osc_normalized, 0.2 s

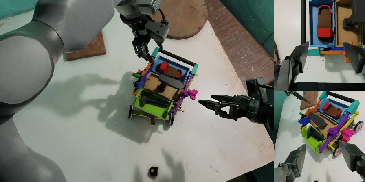R 406 -44 257, 38 67 -64, 44 -74 -51, 60. L 563 102 208, -15 -40 -90, -91 41 -3, 59. Camera 183 140 922, 33 2 -94, 6 -100 0

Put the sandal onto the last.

[0.000, 0.000, 0.000, 0.000, 0.000, 0.000, -0.36, -0.003, -0.023, -0.063, 0.008, 0.006, 0.013, -0.16]
